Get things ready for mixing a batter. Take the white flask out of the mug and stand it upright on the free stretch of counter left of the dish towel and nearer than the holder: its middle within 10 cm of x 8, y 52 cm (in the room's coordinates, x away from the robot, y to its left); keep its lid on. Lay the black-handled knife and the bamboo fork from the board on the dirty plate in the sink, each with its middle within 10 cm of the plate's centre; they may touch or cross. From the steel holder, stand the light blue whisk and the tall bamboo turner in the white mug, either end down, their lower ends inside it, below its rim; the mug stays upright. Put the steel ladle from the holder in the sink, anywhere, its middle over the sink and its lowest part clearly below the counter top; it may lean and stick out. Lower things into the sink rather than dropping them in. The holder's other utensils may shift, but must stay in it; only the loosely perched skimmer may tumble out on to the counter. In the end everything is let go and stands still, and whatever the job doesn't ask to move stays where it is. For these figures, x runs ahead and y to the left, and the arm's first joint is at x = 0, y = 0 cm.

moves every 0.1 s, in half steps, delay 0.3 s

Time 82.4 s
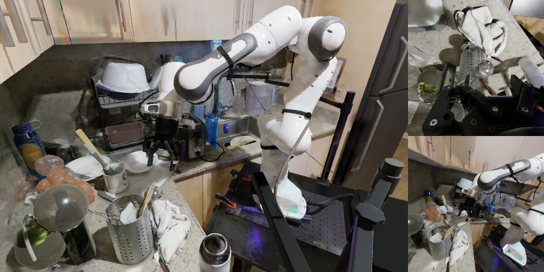C527 R463605393485589456592497462081e583506436

R494492498
R497496501
hold
R499502504
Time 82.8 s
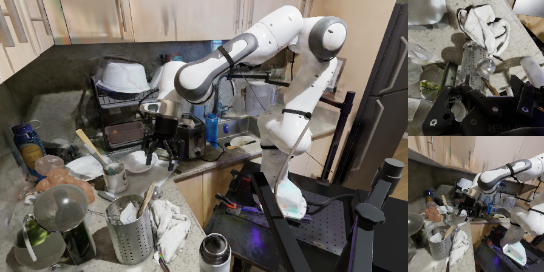C527 R461604393482589457592500462081e584506436

R499502504
R499502504
hold
hold
hold
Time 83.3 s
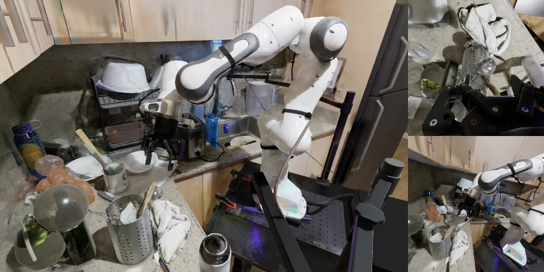C527 R461604393481588457592501462081e584506436

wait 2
R498520487
R496538474
R491562462
R485578454
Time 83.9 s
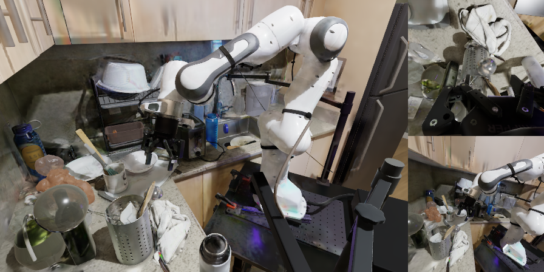C527 R461604393481588457592501461081e584506436

R480588450
R477592451
R477582459
R477572466502494501500
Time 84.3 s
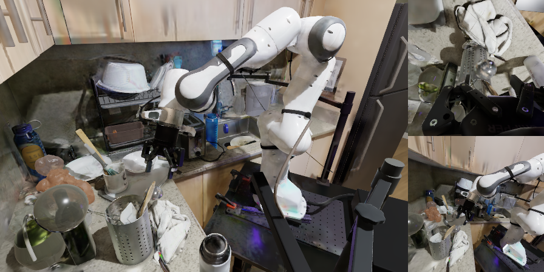C527 R461611389481588457591500459081e580506435

R480546475502494501500
R483524482
R484508485
R485500487
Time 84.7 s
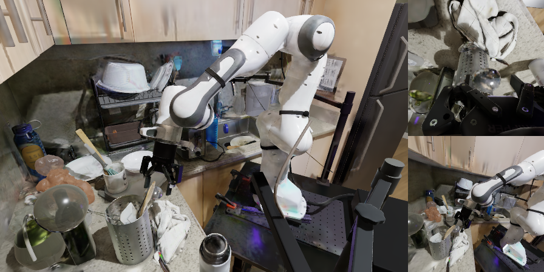C527 R460622384481589458591500459081e571505432

R487500488
R487502488
R488504490499496502460
R491504495500498500460
